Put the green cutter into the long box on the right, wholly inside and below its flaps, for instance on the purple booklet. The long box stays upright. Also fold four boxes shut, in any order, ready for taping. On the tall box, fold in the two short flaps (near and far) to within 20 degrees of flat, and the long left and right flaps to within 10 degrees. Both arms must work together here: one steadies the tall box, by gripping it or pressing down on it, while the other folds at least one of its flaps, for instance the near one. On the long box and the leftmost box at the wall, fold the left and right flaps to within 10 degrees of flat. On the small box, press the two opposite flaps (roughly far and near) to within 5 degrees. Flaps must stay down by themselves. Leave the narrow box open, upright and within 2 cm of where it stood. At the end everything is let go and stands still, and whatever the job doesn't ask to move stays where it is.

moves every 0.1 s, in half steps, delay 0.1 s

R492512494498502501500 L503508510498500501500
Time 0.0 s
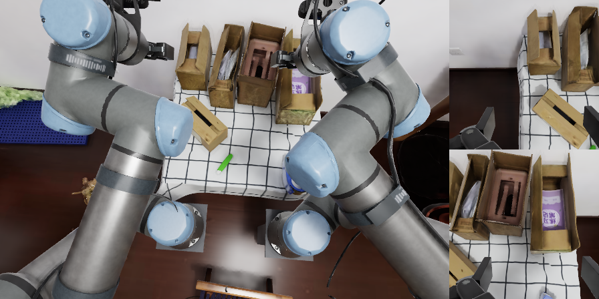C572 R543638346505587549600498492088 L452637353502586550600502492088

R484522488497504503500 L505518517496500499500
R463552473490512507491 L512542542489500499500
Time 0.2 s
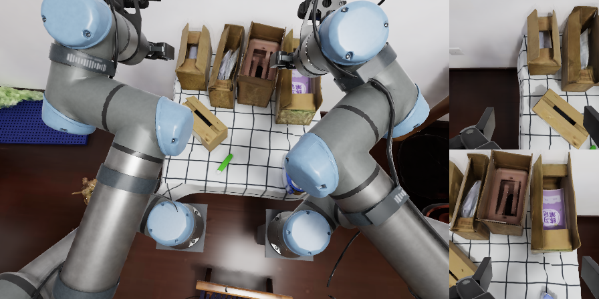C572 R542639345505588548600499491088 L452638355502587549600502492088

R448574463486516510491 L515560560485502498500
R428602449481522514483 L522584585481502497500
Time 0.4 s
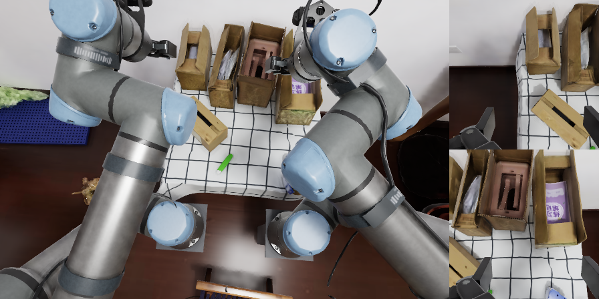C572 R539643343505589545599501488083 L453641358503588547600501492088

R420612443480524516491 L524592595478502496500
R414618439478526517484 L526600603476502496500
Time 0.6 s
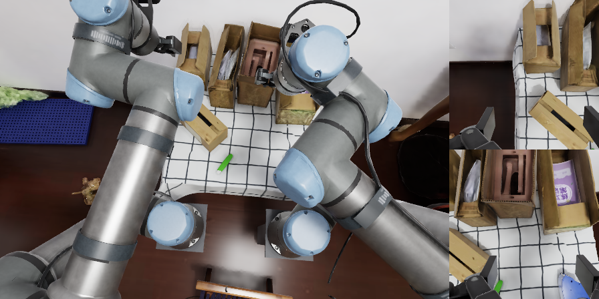C572 R531656337503593538598505479071 L456652368504592539600499491088

R415616441480526516491 L526598603477502498500
R415618441480526516484 L526598603477502498500
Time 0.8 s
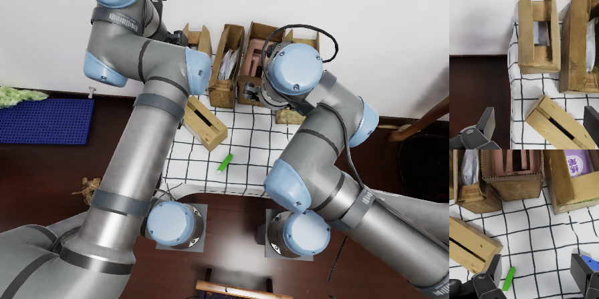C572 R523666332501595531595508470063 L458661378505595532599498490088

R417618440480526516491 L526598603476500496500
R422624443480524516486 L525598603476502496495
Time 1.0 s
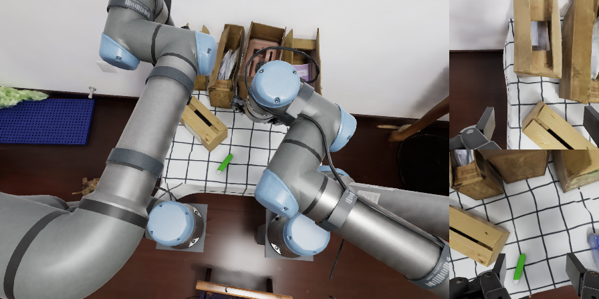C572 R517675327499596526593511464059 L460667385506596526599497490088

R425626448479524514493 L525598603476502496495
R436636456481522514491 L526600603476502496494
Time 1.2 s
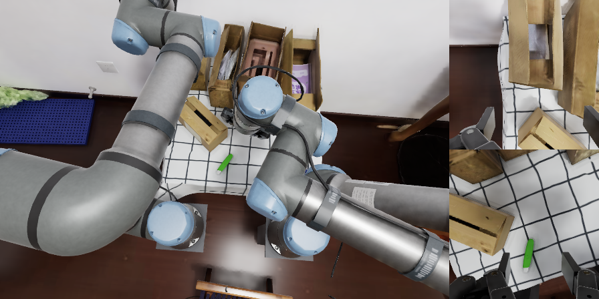C572 R510686322496598520589513456051 L462676394507598519599495490085

R444640462482520511500 L526600601476500496500
R460634469486516510500 L523590591479502498500
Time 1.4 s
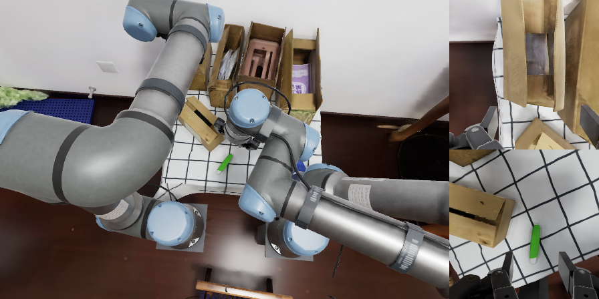C572 R504698318493599515585513449047 L465685404509599511599493490082

R466622476490514507500 L521580581481502499500
R479586483493510506500 L513556554487502497500
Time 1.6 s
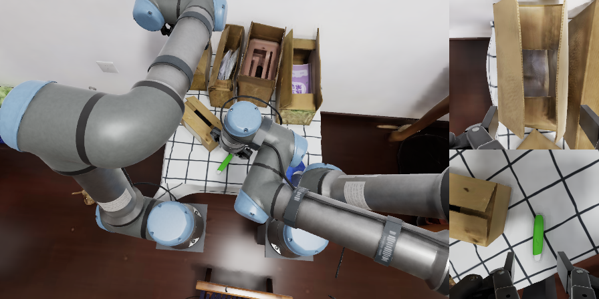C572 R500711316491599511582514444045 L467694412509599505599491490082

R486558487495506504500 L508538537491500498500
R495524495 L502516514
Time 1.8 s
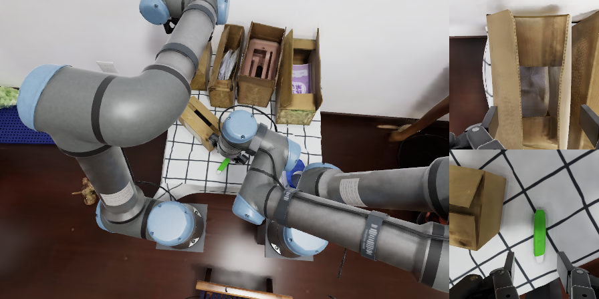C572 R498719314489599509579514441045 L468699418510599500599490490082

R498510499 L502506506
hold
